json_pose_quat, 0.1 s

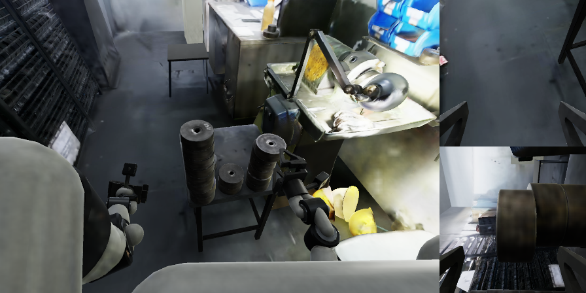R 512 -160 231, 99 17 0, 0 -1 -100, 88. L 577 361 -1, 75 10 -66, -2 -98 -18, 89. Base. Camera 64 58 723, 72 -5 -69, -3 -100 4
{"right": {"position": [0.512, -0.160, 0.231], "rotation": [0.540, -0.542, 0.452, -0.458], "gripper": 0.088}, "left": {"position": [0.577, 0.361, -0.001], "rotation": [0.078, -0.909, 0.046, -0.407], "gripper": 0.089}, "base": [0.000, 0.000, 0.000]}

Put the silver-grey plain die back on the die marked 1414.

{"right": {"position": [0.513, -0.160, 0.227], "rotation": [0.540, -0.538, 0.460, -0.455], "gripper": 0.075}, "base": [0.000, 0.000, -0.001]}
